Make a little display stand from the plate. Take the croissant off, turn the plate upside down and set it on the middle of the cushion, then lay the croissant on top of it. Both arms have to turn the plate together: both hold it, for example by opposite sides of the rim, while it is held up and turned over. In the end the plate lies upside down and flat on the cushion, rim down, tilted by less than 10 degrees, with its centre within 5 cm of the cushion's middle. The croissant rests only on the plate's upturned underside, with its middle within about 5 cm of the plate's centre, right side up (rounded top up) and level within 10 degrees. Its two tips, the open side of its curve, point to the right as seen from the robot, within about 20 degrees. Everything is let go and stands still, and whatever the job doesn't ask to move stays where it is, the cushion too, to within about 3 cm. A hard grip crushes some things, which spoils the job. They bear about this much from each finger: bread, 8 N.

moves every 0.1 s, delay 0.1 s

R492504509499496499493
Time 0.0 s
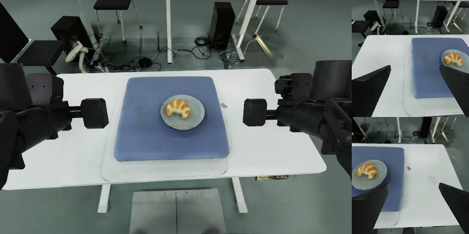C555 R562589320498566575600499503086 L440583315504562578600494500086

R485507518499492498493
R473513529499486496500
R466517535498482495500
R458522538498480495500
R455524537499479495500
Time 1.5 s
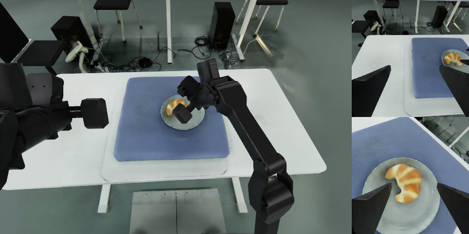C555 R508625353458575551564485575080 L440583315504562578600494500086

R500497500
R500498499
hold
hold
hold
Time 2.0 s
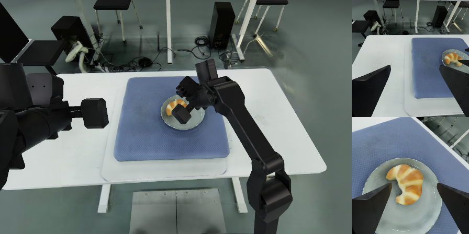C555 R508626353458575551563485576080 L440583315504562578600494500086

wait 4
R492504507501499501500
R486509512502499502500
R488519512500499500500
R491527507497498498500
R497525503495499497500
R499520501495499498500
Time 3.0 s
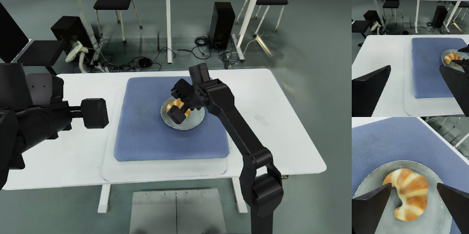C555 R503633357457575549562485577080 L440583315504562578600494500086

R500509500
R500503500
hold
hold
R500502501500500499475
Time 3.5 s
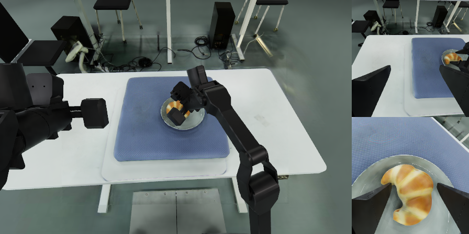C555 R503636357457577547561487578080 L440583315504562578600494500086

R500502501500500499475
R500502500500500500489
hold
R500491500502501501500
R500482500504501502500
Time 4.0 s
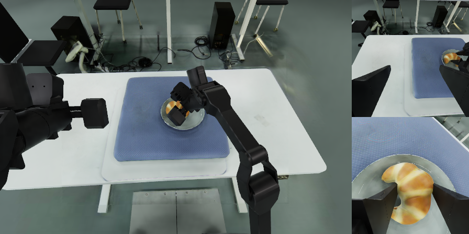C555 R503637357458577547561486578056 L440583315504562578600494500086

R505465496508500502500
R510455491510498502500
R526471473504490493500
R540493457498483484500
R544506446494479481500
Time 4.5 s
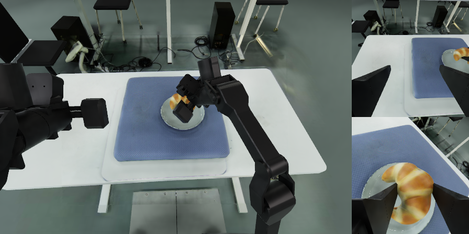C555 R508621354455571554558478578056 L440583315504562578600494500086

R541504444493478484500
R536506443492477487500
R534511442491477488500
R521526461492484492500
R510537479493491495500
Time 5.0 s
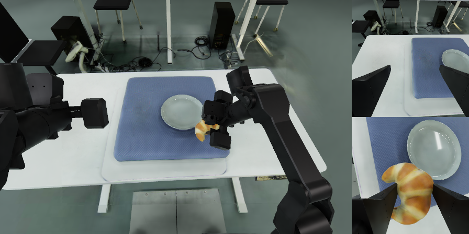C555 R530625323461589523514481597056 L440583315504562578600494500086

R503534493494497498500
R502523497496498499500
R501510499
R500504499
hold
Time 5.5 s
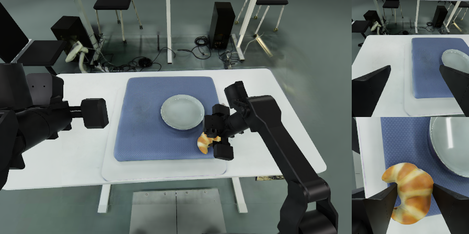C555 R531636319463592514507487599056 L440583315504562578600494500086

hold
R500500500500500500523 L500500500500500500460
R500500500500500500523 L500500500500500500460
R501492501501501500512 L500500500500500500460
R501484501502501501500 L500500500500500500479
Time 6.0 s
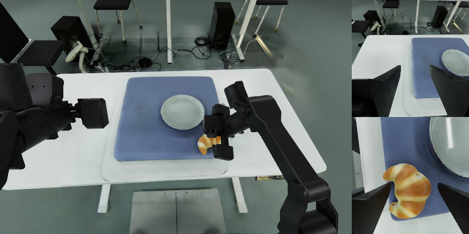C555 R531636319463592514507487599082 L440583315504562578600494500050

R503470502503506502500
R504460503503510503500
R503470510497524506500 L507507510498501498500
R502487517492534509500 L515514520495503495500
R502500522488539510500 L527526531491505492500
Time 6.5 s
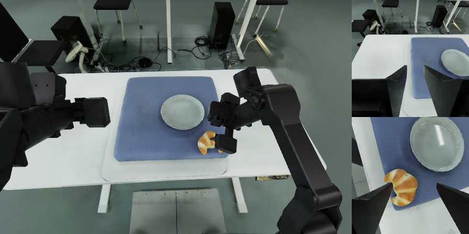C555 R532622321462589523523485596078 L441584316505563578600494499028

R501502523489538510500 L534532537489506491500
R500504522489538511500 L541540538487507491500
R500505522489538512500 L542542536487506490500
R500505523489537513500 L545545532487505491500
R501504522490537513500 L546547528486505491500
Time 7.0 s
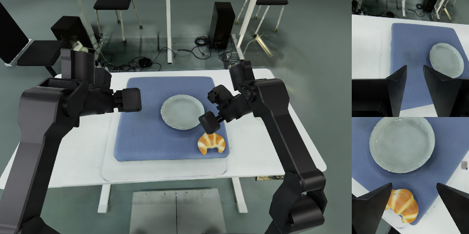C555 R533624334466588532583513555078 L460603335523576561597476493028

R500505521490536513500 L545547524486505492500
R501504520491535513500 L543546519487504493500
R500503517493529511500 L535539513489503495500
R500503513495522508500 L529530509491503496500
R500501507497511504500 L515515505496501498500
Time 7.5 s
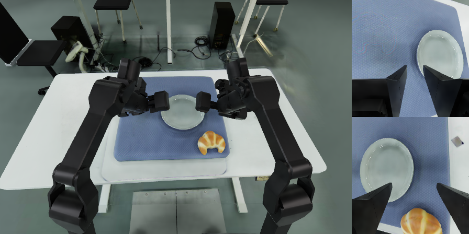C555 R533627343469587538594534498078 L480625345536584542593464493028

R501500503499504502500 L505505501
hold
hold
hold
hold
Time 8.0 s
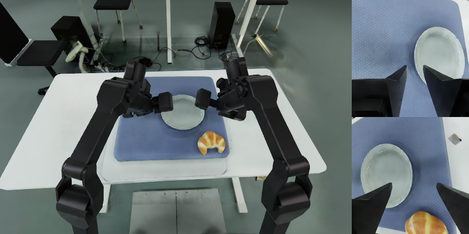C555 R533627345470587539593536491078 L482628346537584540593463494028

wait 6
R497507502499500500460 L503506504
R495513506498499499460 L506512507
R493518507497499499464 L508517509
R493519508497499499486 L508519510499500500500
R495516507498500499507 L507516508
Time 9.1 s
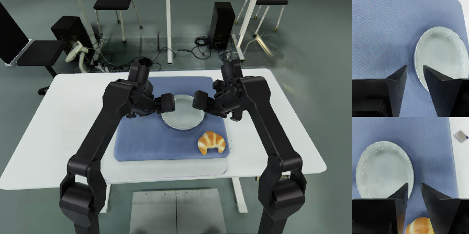C555 R531632346470588536593535492026 L484632348537584540593463494028

R496514505 L505512506499501500500
R497512504 L504511505
R497512504498500500500 L504510506
R498506502 L503508503
R500502501 L502503501
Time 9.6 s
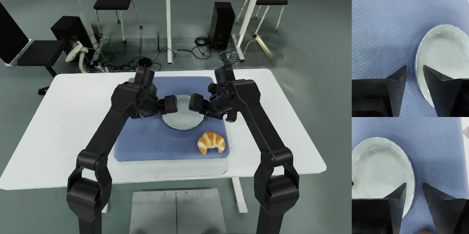C555 R529638349471589535594534492028 L486638351537584539592462493028

hold
hold
hold
hold
R500501500501500500471 L499500500499499501472
R500501500501500500471 L500500500499500500472
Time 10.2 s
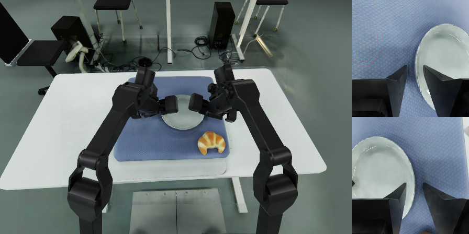C555 R529638349471589534594534491028 L487639352537585538592462493028

R500501500500500500485 L500500500500500500486
hold
R501493501504500499500 L499494501504500500500
R500487502508500500500 L499486502509500500500
R500479503514500500499 L499477504515500500498
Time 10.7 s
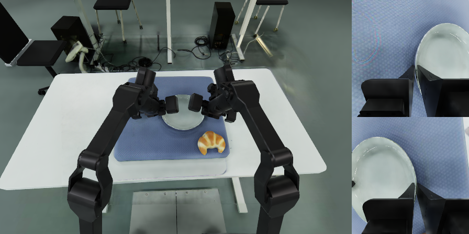C555 R529637349470588537593535492001 L487638351537584540592462493003

R501474503518501499499 L499470504518500500498
R500466503524501499499 L498462504523500500498
R500461503527501499499 L499457503527500500498
R500457502529500500499 L498454501530500500498
R500456501530500500499 L498452499531500499498
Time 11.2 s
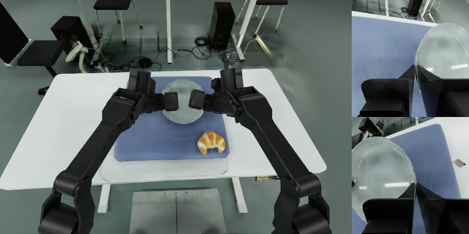C555 R528622351471569567594535505001 L487621353537563568592468479003

R500454500532501500499 L497450498532500499498
R499457498531501500499 L497451496531500500498
R500454497532501500499 L498449494532499500498
R500455496531501500499 L498452492531499500498
R500455494531501500499 L498451490531499500498
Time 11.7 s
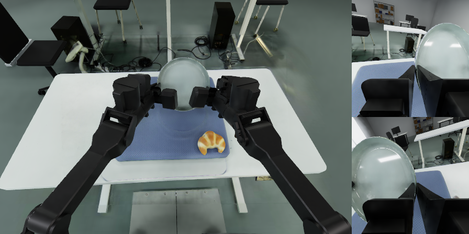C555 R528600350471525592593528522001 L486598352537519591592483466003

R500454493531501499499 L498451489531500500498
R500453491531500499499 L499451488531500500498
R500452491531500500499 L499451486531499501498
R500452490531500500499 L499449485531499500498
R499451490531501500499 L497450485532499500498
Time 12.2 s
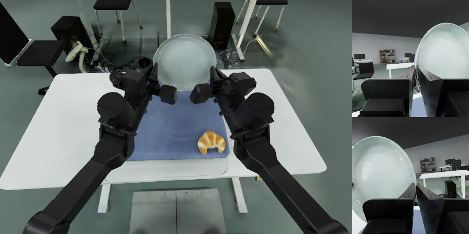C555 R527576347471473592593513533001 L485574347536470588593503463003

R500452491531501500499 L498452486531500501498
R499451492531500500499 L499452486531499501498
R500450491531500500499 L499452486531499501498
R499452492531500500499 L499453486532499500498
R498455492531499500499 L499456486532499500498
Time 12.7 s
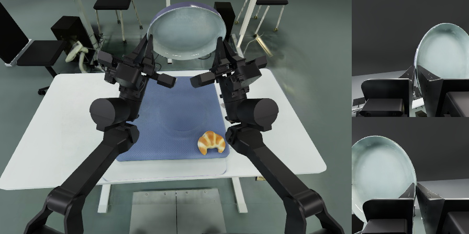C555 R526552344471430565593494536001 L485550342536429560593522470003

R499457491531499500499 L498458484532498500498
R498463488530499500499 L499465482530498501498
R498467486529500500499 L498469480529498500498
R499475485525500499499 L498478480526499500498
R499481485522500499499 L499486482522499500498
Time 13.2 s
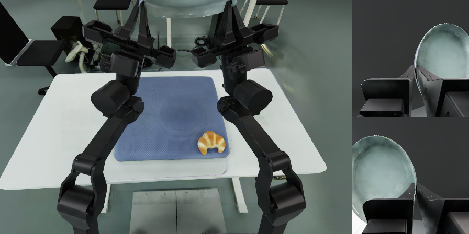C555 R525532339471407521593477530001 L484532335535408518594533487003

R499489488516500500499 L499492485516499500498
R499493490512500500499 L499494486513499500498
R499497495506500500499 L499498493507499501498
R501499498 L500499497
hold
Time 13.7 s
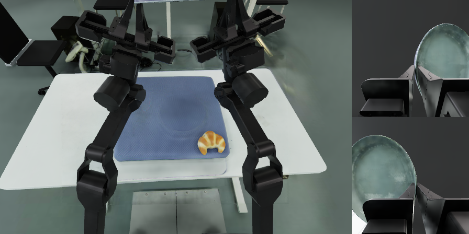C555 R525528334470405499592471525001 L483528329535406498594535496003

hold
hold
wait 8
R500500500500500500540
R499500500500499500540
R500500500500500500540
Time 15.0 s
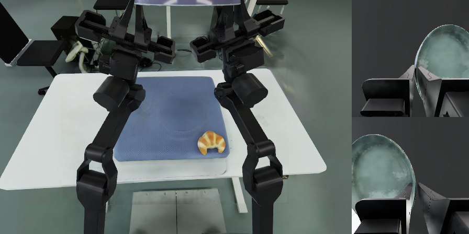C555 R525528334470405500592471524020 L483528329536407497593536496002

R500500499500500500540
R499501500500500500530
R500499499501500500519
R500499498
hold
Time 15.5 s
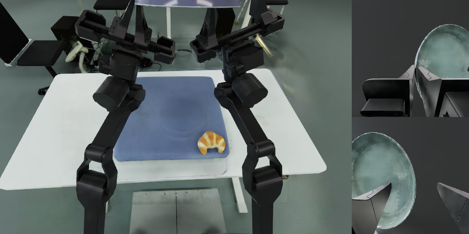C555 R525528335470405499592471524080 L483528329536407497593536497002

hold
R503506501495501498500
R505513504490503496500
R518526504485505494500 L503502509496494499499
R529536503481507494500 L505503519492488499499
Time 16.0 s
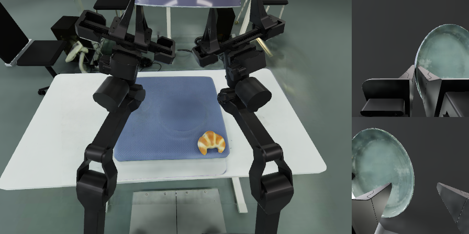C555 R527533336466406510592469525080 L483528329536407498593536497002

R547538503480507496500 L509510531486479500499
R557535506480507498500 L511514535484474502499
R563527515476509501500 L513522536483471506499
R563523525471512503500 L513528535483472509499
R558523530467514504500 L513534530483473512499
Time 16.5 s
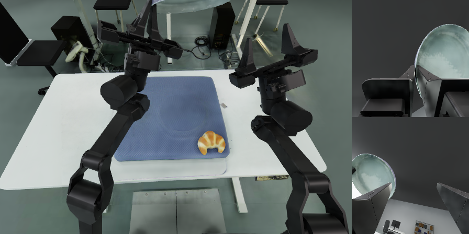C555 R553548340467419548594475522080 L489536345534413535587544524002

R557525531465516505500 L512538527484473515499
R552531524463517505500 L511542522485474518499
R550535515463516505500 L509545519485475520499
R547542500463515505500 L508549513486478522499
R544547489463515505500 L507551510486479524499
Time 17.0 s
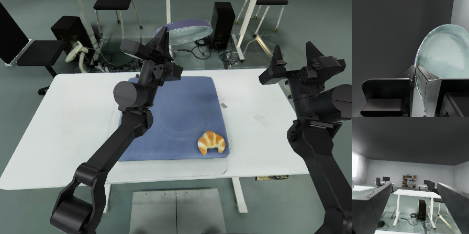C555 R581565351492464593600493505080 L494557356533438571553575540002

R539551474463515505500 L506554505486481526499
R533552464464514506500 L504556502487483527499
R524550454466512506500 L503561500488488524499
R518546447468510506500 L502563499488492519499
R511541445471509506500 L501554499490496510499
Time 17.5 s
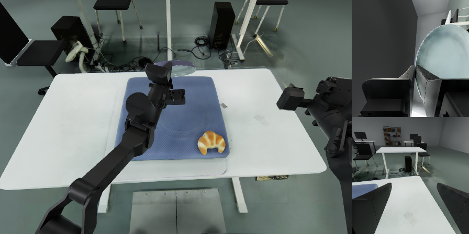C555 R597587337514521597599499486080 L496582357531468590508595530002

R505535445474508506500 L500543500492498503499
R500528454479506506500 L500528499495500500499
R499519463485504504500 L500520499497500499499
R498510481493501502500 L499509500
R500502493 L500502500
